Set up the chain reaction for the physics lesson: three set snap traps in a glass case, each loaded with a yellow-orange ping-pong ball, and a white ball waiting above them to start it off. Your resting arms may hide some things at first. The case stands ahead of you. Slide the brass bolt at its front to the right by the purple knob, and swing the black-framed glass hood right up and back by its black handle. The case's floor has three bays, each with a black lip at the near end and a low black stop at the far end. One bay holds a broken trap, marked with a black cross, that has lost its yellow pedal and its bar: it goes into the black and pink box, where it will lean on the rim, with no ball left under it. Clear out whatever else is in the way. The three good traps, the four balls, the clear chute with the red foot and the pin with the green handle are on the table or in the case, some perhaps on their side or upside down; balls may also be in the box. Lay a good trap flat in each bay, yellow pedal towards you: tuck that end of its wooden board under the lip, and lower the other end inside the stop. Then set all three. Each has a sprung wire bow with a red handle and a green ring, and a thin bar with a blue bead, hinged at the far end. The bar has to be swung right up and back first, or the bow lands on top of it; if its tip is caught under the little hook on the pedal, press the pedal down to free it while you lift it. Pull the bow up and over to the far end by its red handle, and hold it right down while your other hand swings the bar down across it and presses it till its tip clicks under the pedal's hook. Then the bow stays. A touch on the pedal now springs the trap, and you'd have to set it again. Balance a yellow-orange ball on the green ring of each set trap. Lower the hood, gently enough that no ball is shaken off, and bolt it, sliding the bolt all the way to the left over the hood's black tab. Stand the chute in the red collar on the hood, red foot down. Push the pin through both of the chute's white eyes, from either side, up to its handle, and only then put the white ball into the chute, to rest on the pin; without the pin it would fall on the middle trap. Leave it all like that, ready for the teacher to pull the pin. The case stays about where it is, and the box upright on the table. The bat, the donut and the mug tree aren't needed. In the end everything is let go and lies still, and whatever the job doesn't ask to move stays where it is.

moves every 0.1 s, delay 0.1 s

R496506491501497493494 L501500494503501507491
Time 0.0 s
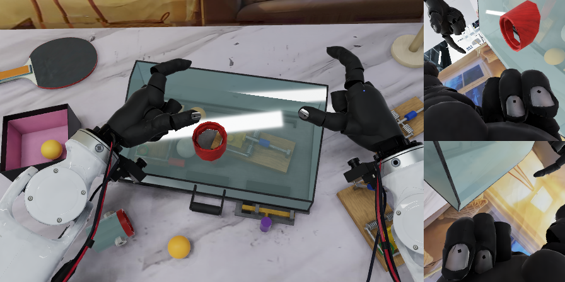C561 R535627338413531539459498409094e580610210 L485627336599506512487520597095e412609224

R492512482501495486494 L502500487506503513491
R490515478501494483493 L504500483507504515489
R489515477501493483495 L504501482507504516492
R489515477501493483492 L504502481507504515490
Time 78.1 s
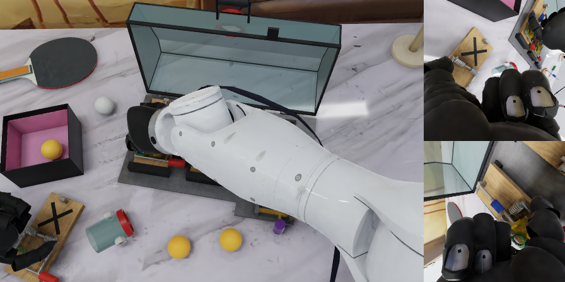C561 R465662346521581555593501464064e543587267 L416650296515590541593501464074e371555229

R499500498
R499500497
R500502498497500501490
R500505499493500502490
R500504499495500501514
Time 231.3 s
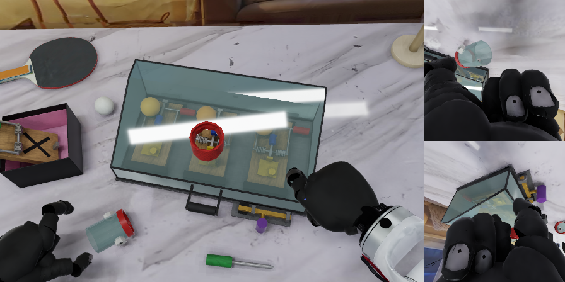C561 R532648305481596522517525405035e597598197 L433655289562571534453499588070e398588173

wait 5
L503513502
L505522504
L506520504
L505515504
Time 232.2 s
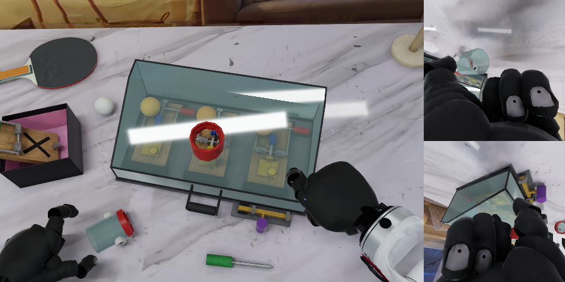C561 R532648305481596522517525405036e597598197 L434660290562571533453500588070e400590174

L505513504
L504511504
L504508504500501500496
L504507503
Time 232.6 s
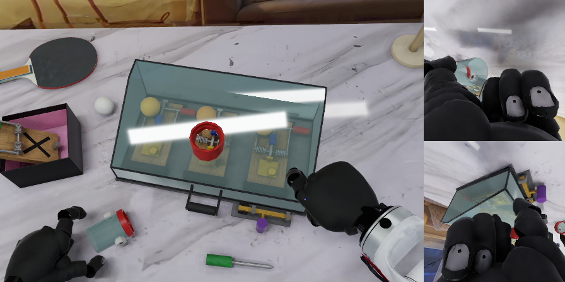C561 R532648305481596522517525405036e597598197 L435666291562571533453500588070e401594177

L505505503
L506500504500500500488
L507494505501500500494
L506494504501500500488
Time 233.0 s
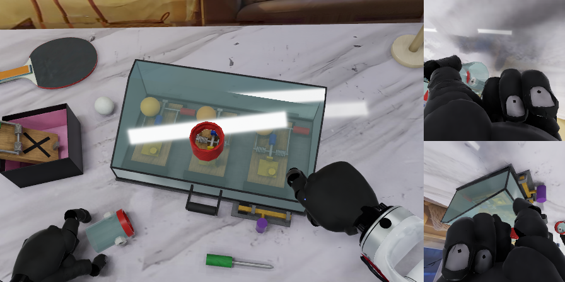C561 R532648305481596522517525405036e597598197 L437667291562571533453500588059e402595178

L503497502500500500488
L501498502500500500488
L501498502501500500488
L501498502501500500488
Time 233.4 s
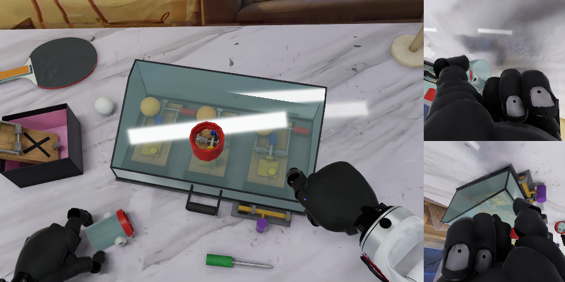C561 R532648305481596522517525405036e597598197 L438667292562571533453500588047e402595178

L501498502500500500494
L501499501500500500494
L501499501501501500494
L500499500500501500504
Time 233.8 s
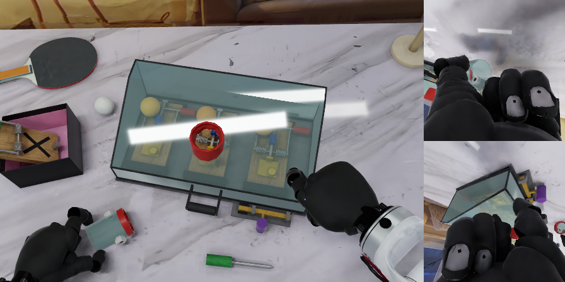C561 R532648305481596522517525405036e597598197 L438666292562571533453500588047e402595178

hold
hold
hold
hold
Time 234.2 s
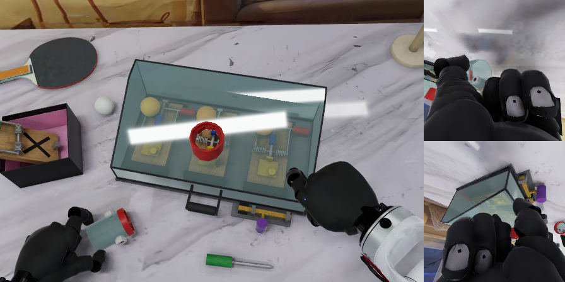C561 R532648305481596522517525405036e597598198 L438666292562571533454500589046e402595178

R491496511495502501500 L501485500
R482491521489503502500 L501470501
R480485525491502502500 L501469501502501501500
R481485527492503502500 L504470503503504505500
R479487527490503502500 L508469505504507508500
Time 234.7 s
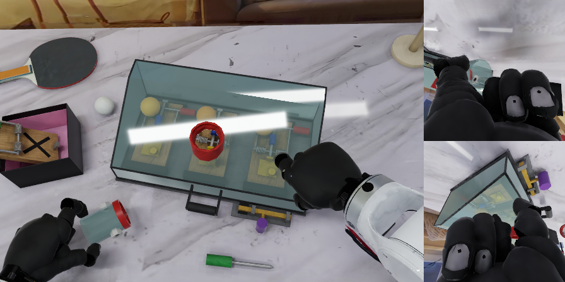C561 R527646311480598508513511401036e592603207 L438656293561572533455498589046e399592176

R480486526491503502500 L509469507505508507500
R480485527491503502500 L509471507504509508500
R478485528489503502500 L510468508504509510500
R480486526491503502500 L509471508505508509500
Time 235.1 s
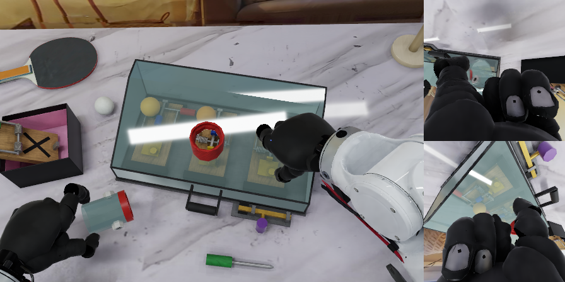C561 R519642320478597492508494401036e582607222 L442644295556577530466488593046e394588178

R480485527491503502500 L510474509505508509500
R478487527488503502500 L511475509505509510500
R480486525491502502500 L511476509505508508500
R481486525490503502500 L510482508505508508500
